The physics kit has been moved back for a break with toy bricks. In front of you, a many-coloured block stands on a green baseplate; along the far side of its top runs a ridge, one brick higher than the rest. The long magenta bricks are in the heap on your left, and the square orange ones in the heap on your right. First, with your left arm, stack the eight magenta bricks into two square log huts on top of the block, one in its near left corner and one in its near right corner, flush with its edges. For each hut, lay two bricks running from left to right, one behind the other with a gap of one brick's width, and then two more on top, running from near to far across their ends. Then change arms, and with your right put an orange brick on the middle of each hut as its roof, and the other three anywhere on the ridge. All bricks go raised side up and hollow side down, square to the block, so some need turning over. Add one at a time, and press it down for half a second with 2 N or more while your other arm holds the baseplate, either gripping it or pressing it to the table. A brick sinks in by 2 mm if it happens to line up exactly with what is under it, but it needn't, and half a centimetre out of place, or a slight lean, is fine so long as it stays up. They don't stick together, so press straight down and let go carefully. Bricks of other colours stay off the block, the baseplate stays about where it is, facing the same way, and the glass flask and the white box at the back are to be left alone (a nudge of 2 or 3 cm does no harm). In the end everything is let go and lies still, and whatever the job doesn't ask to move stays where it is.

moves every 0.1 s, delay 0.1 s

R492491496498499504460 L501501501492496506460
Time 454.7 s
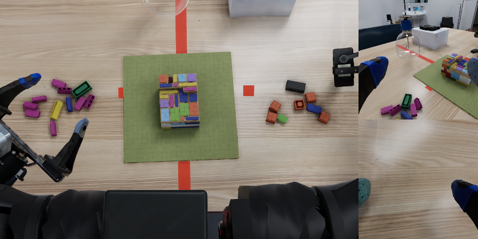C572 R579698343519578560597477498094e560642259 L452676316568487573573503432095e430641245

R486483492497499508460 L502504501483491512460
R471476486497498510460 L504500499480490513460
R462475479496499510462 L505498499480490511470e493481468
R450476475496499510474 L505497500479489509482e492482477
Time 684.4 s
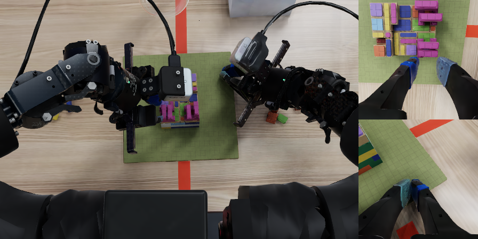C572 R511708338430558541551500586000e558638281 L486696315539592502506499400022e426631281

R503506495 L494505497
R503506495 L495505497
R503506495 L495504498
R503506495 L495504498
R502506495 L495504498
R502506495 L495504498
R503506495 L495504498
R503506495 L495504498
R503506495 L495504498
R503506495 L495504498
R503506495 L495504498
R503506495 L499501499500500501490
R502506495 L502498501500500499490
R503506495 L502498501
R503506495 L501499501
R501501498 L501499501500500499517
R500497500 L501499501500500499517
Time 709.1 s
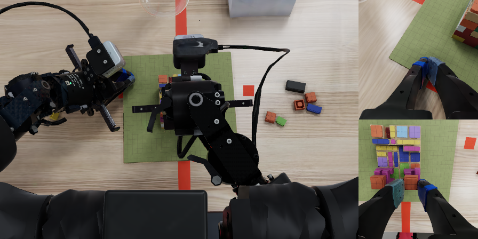C572 R499692317498595531600500505015e530648256 L474709335568561540550500413000e432637278

R501504500
hold
hold
hold
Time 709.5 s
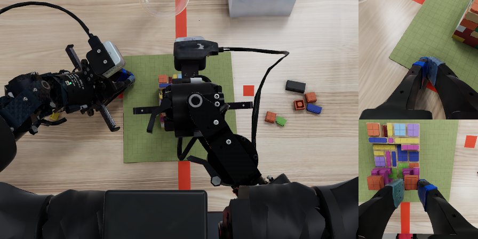C572 R499693317499595531600500504015e530648256 L474709335568561540550500413000e432637278

L499501500
L499502499
R500501498499500500490 L498506497
R500503496 L497508496
R501505494497500500490 L498508495
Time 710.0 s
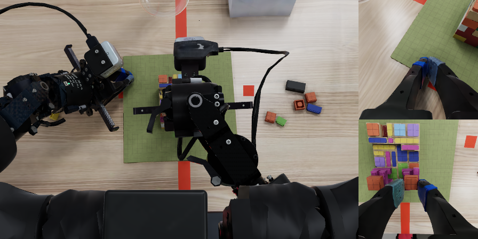C572 R499693317499595531600500504015e530648256 L474709336569560541551500414000e432637279

R501506492496500500490e505500502 L498508495
R501504494497500500490 L498508495499501503500
R501504495497499499490 L498508494499501503500
R501504494497499499490 L498508494499501503500
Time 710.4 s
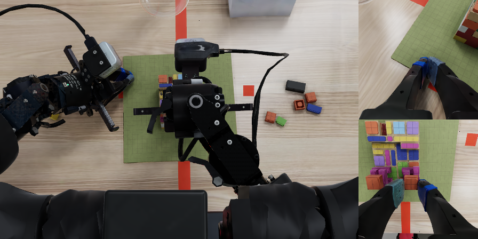C572 R499693316499595530600500504015e531648256 L474708336570558542551500414000e433638279

R501504494497499499490 L498508494498501503500
R501504495 L497507494498501503500
R501504494497499499490 L498507494498501503500
R501504495 L497507494498501503500
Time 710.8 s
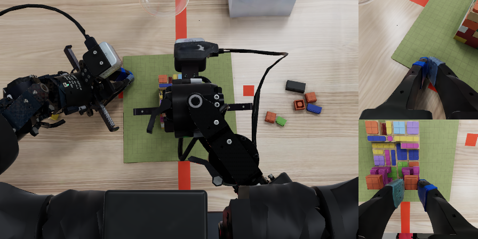C572 R499693316499595530600500504015e531648256 L474708336570558542551500414000e433638279

R501504495 L497507494498501503500
R501503495 L498507494498501503500
R501504495 L498507494498501503500
R501504495 L498507494498501503500
R501504495 L497507494498501503500
R501504495 L497507494498501503500
R501503495 L497507494498501503500
R501504495 L497507494498501503500
R500501499499500500490 L497507494498501503500
R499498502501500500490 L498507494498501503500
R499498502 L497507494498501503500
L497507494498501503500
R499499501500500500516 L499503497498501503500
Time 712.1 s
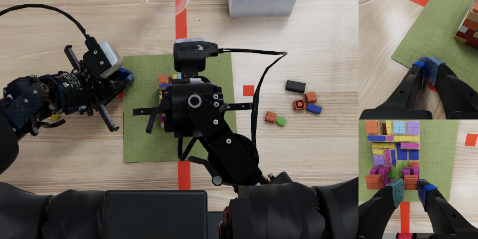C572 R499693316499595530600499504015e531648256 L474709336570558542551500414000e433638279

R499499501500500500516 L501498499498501503500
R499496502501500501513 L501498498
R499491505 L501499498
R499486504
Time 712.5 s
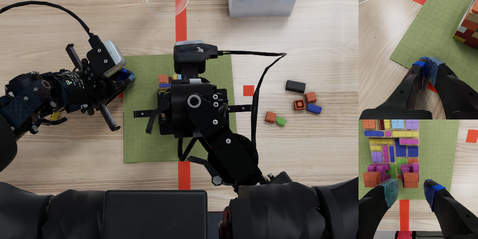C572 R500694315500596528600499504029e531648256 L474709335568561540550501414000e432637279

R499481504
R501478504
R503476506
R509481506504488500493
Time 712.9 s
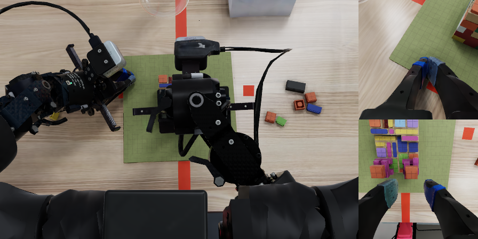C572 R500688315500596527600499505029e532648257 L474709335568561540550500413000e432637278

R512487503503478502493
R521496502502475500500
R521498504503475501500
R519501505504476501500e541495505
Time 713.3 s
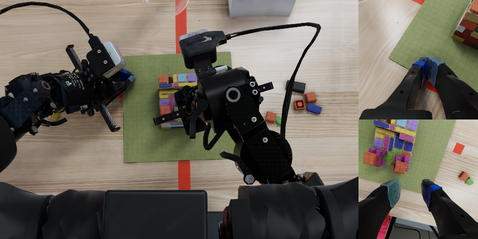C572 R505685315490596526594500535023e539648256 L474709335568561540550500414000e432637278

R520503506504478501500e541492505
R519504506504479500500
R517504506504480501500
R517505505504481501500
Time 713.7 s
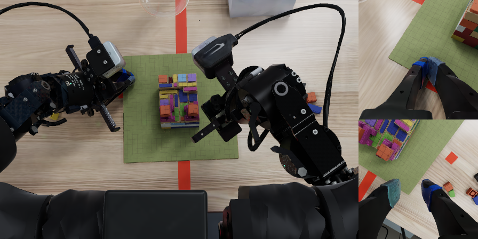C572 R512688315480595524578501563023e553645258 L474709335568561540550500414000e432637278

R518507505503482501500
R517507504502484502500e525487505
R518507505502485502500e524486506
R518508505503486501500
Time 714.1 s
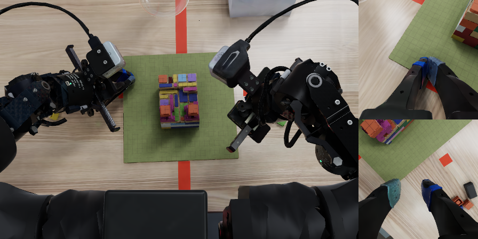C572 R519691315472594519560501580023e562641259 L474709335568561540550500414000e432637278

R515508503502487502500
R515508503502488502500
R516508504502489502500e519484510
R516508503502490501500e519483512
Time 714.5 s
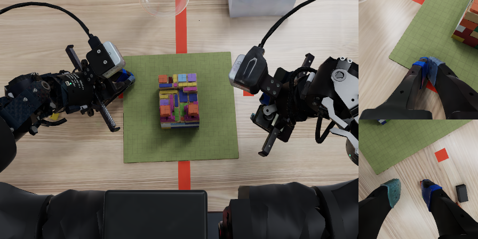C572 R526695316466593515544501590023e569637260 L474709335568561540550500414000e432637278

R518508503502491501500
R515508503501493502500
R516508503501494501500
R509508503501497501500e508490510
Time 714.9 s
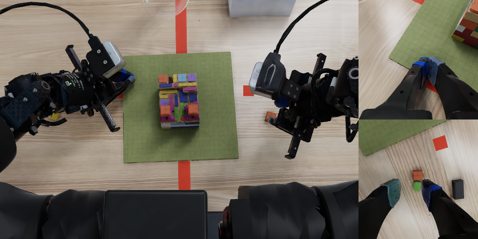C572 R532699316463592512534501594023e574632263 L474709335568561540550500414000e432637278

R502509503e506491511
R499505503
R497500503
R496497504
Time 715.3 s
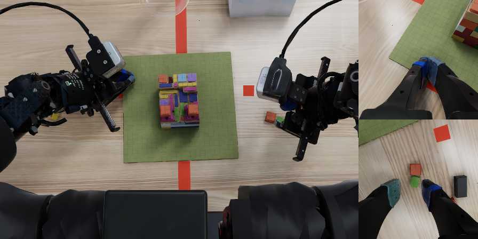C572 R535703316463592511532502595023e575630266 L474709335568561540550500414000e432637278

R496497504
R496497504
R496497504
R497498503
R499499502
hold
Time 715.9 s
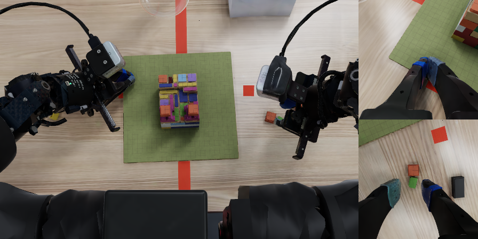C572 R534702316463592512532501595023e575630266 L474709335568561540550500414000e432637278

hold
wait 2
R495506502501498500500
R490512503502497500500
R491514501
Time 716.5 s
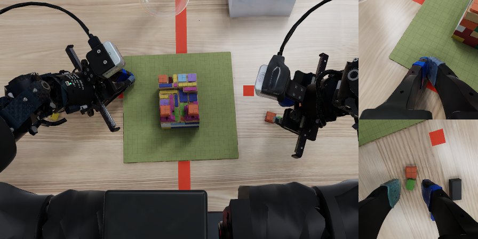C572 R533703317463592513530499595023e575630267 L474709335568561540550500414000e432637278

R497513500e499498511
R502510501e502495512
R503508500
R504506500
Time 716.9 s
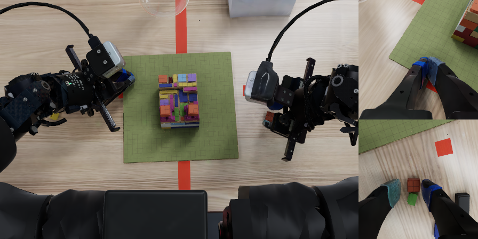C572 R531708317462591513529499596023e573631270 L474709335568561540550500414000e432637278

R501504499
R500502500499500500484e502496506
R499501500499500500484e502496506
R501500501500500499492
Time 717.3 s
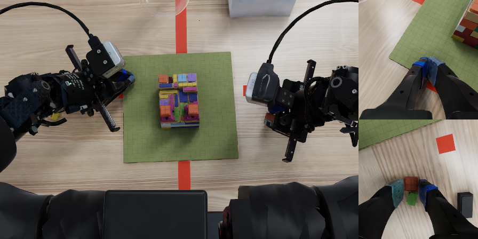C572 R531709317462592512529500596015e573631271 L474709335568561540550500414000e432637278

R503500500500501499494
R502500499500501500494
R502501499500500500494
hold
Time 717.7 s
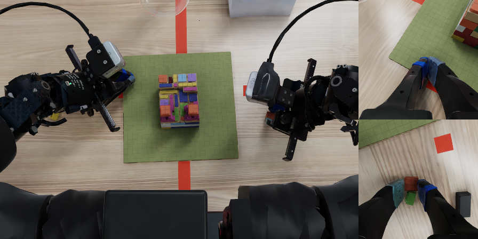C572 R531709318462592512529499596014e573630272 L474709335568561540550500414000e432637278

hold
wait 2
R499495500
R500490500
R499482501500497499490
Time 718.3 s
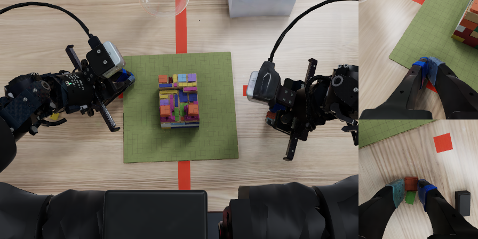C572 R532708318462592512529499596014e574630272 L474709335568561540550500414000e432637278

R496477502500495500490
R483468507501493501490e507486511
R474462511501493500490e504487517
R464464513501492500490
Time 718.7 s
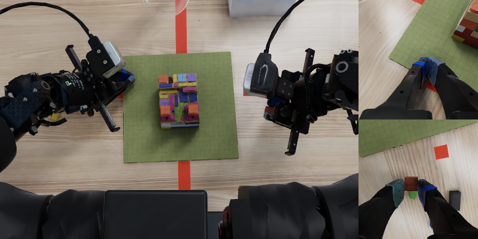C572 R528699318462592508523501597014e576626274 L474709335568561540550500414000e432637278

R460469513501492500490
R453476513501491502490
R452479514501491501490
R452486514501492501490e472503532
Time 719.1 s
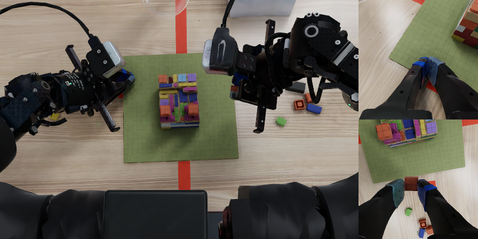C572 R512688322461592505513500599014e570627282 L474709335568561540550500414000e432637278

R452491515501493500490e468501533
R455502515500493499490
R455510515500493500490
R470517511500493499490
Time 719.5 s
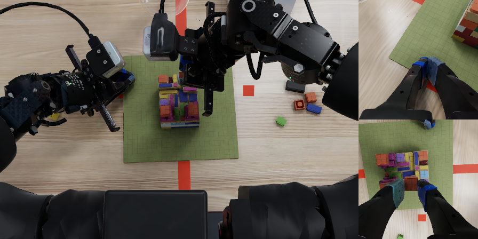C572 R493686327459591501502500600014e558629293 L474709335568561540550500414000e432637278

R483520507500493499490
R496517504500497499490
R501513502
R500508500
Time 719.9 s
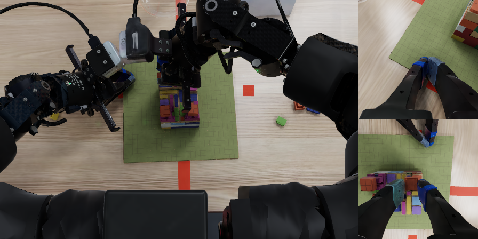C572 R486692329460592498496500600014e548630296 L474709335568561540550500414000e432637278

R499507499
R499505498
R499503498
R499502498
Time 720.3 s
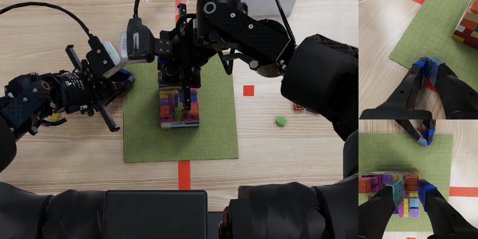C572 R486694330460592499496500600014e547630296 L474709335568561540550500414000e432637278

R499501498
R499501498
R499501498
R499501498
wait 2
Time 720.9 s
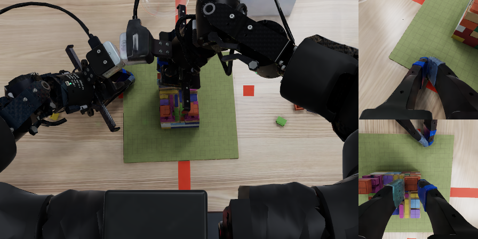C572 R486694329460592498496500600014e547631296 L474709335568561540550500414000e432637278

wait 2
R500503500 L499501500
R500506500501499500490 L499502500
R503506499500500499490 L498505497
R505505498499500498490 L498508495
R506505499500500497490 L498507496
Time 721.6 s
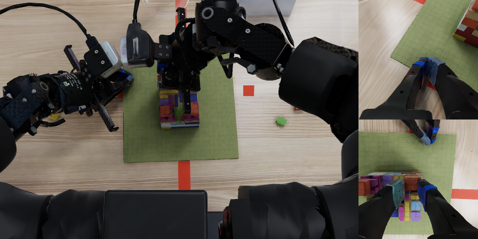C572 R486695329460592499495499600014e547631296 L474709335569560541551500414000e432637278

R507506499500501497490 L499507495
R507505499500501497490 L498507495499501503500
R506505498499500497490 L498507495499501503500
R505505498 L498507495499501503500
R507505499 L499507495499501503500
